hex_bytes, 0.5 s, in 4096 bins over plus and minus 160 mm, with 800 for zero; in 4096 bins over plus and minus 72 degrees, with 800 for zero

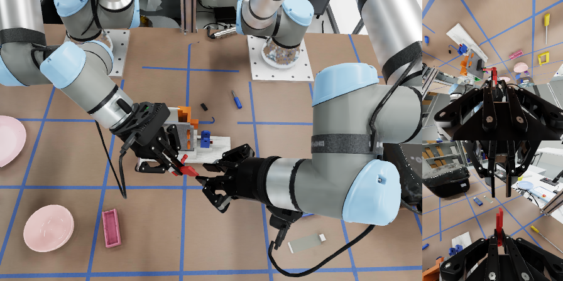R -36 582 237, 62 71 -34, -48 0 -88, 12. L 23 515 200, -62 71 33, -47 0 -88, 28. Camera 823, 6 88 47, 100 -7 0

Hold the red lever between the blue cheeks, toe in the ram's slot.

7FC7FD7FC800800800FFF80080181B800800800AC2
